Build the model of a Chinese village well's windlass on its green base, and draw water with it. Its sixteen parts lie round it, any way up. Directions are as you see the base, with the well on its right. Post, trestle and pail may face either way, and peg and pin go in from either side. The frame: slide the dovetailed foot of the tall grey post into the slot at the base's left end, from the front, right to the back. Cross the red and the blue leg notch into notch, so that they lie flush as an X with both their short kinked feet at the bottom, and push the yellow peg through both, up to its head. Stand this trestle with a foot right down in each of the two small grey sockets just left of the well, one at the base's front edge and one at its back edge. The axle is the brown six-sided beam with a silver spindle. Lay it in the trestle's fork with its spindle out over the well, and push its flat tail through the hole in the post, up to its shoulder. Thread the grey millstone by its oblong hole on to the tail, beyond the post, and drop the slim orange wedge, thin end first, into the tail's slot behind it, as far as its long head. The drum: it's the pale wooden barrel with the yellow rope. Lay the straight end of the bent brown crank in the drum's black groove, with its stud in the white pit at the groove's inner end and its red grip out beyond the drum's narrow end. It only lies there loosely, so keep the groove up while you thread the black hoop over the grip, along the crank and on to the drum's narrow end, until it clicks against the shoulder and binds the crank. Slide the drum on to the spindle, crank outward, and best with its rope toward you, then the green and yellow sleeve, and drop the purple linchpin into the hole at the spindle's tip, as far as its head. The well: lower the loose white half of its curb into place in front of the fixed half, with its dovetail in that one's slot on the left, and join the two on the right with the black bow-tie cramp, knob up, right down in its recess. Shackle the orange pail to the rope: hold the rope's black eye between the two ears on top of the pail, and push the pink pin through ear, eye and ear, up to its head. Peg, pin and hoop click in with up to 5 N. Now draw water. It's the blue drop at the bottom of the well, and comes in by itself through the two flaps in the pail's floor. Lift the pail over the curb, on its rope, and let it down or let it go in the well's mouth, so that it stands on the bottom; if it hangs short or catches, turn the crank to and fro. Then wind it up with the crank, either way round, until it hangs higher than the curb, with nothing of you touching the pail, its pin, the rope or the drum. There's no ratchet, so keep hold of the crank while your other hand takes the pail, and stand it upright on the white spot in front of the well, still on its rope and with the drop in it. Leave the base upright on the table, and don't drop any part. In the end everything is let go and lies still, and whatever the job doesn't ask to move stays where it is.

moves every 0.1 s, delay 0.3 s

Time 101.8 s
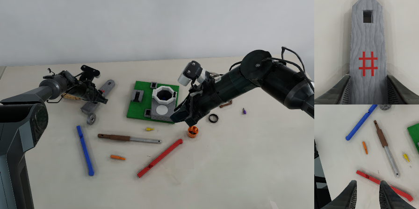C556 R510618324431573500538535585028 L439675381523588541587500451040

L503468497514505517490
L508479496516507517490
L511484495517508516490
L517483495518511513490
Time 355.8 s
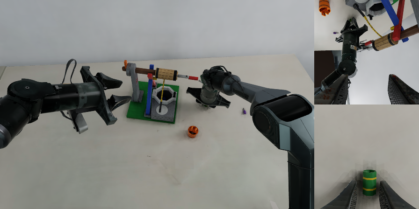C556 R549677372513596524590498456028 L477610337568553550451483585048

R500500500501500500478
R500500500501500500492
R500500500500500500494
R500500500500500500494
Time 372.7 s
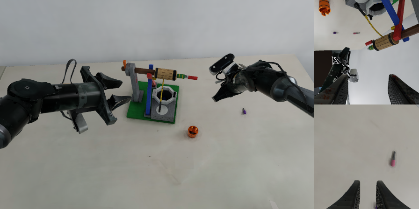C556 R563646370503584554583468546021 L477610337568553550451483585048

R531525486492523512500
R530526485493523512500
R529528485493522511500
R520521489495515508500
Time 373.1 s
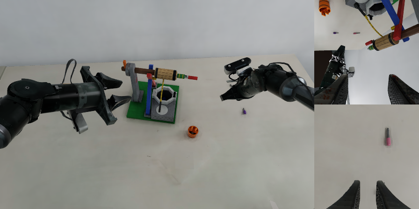C556 R574652367505589546596482523021 L477610337568553550451483585048

R515520491496513506500
R513520493497511506500
R513522493497511506500
R512519494497509505500
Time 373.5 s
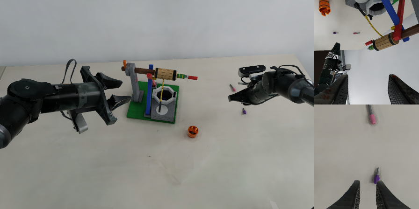C556 R581658364506591540599491506021 L477610337568553550451483585048

R508517495497507503500
R505515496498505502500
R504515496498504502500
R504515496498503501500
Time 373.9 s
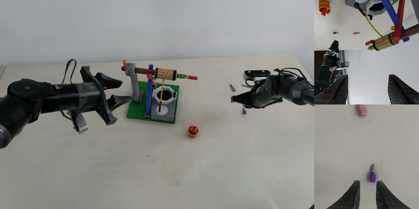C556 R585664363505593538600497495021 L477610337568553550451483585048

R505514496498503501500
R505514496499503501500
R505513496499502501500
R504510496
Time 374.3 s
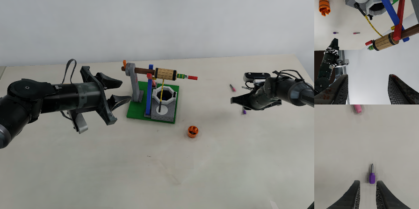C556 R585667363505593537600498493021 L477610337568553550451483585048

R503507496
R503506496
R503506496
R502505496
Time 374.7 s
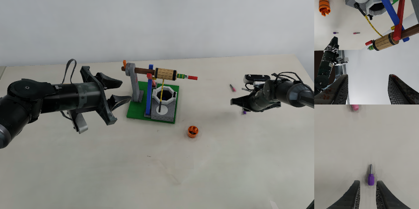C556 R586668363505593537600498492021 L477610337568553550451483585048

R501503497
hold
hold
hold
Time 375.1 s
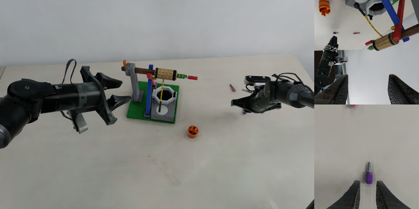C556 R586670362505593536600498491021 L477610337568553550451483585048

hold
R500506501
R500510502
R501512503
R501509502
R501507503
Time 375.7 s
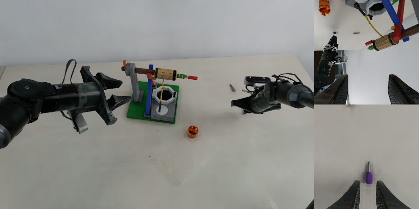C556 R586671362505593536600499491021 L477610337568553550451483585048

R501506503
R501507504
R501507505
R501505505
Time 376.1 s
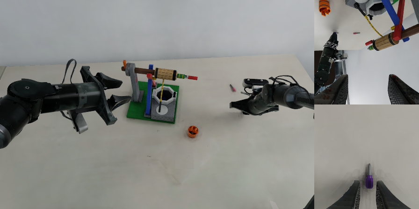C556 R587675363504593536600499491021 L477610337568553550451483585048

R501501505
R501498505
R501496505
R501496505
